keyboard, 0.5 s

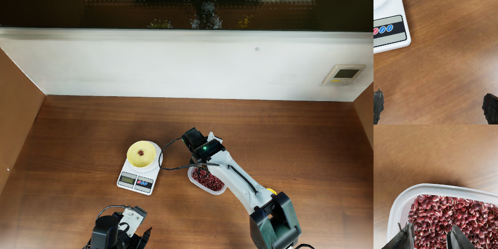R 70 827 305, 10 96 27, 91 2 -41, 25. L -165 806 85, 32 77 55, 87 -1 -50, 90. Camera 941, 0 87 50, 100 0 0

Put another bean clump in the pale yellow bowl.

R> a2 f2 s1 q1
